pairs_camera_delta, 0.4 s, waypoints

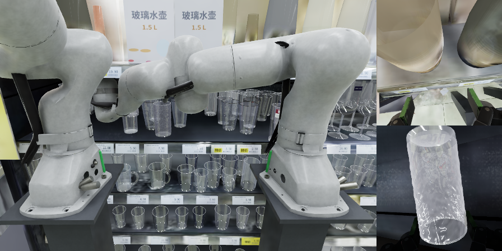R -308 -174 1126, 38 -13 92, -92 -14 36, 73. L -523 -298 701, 0 65 76, 100 -1 1, 88. Camera 357, 1 -94 -35

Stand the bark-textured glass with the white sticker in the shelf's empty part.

R: position x=+0 y=+0 z=+1 rotation rx=-0.3 ry=+0.0 rz=-0.1 grip=-35
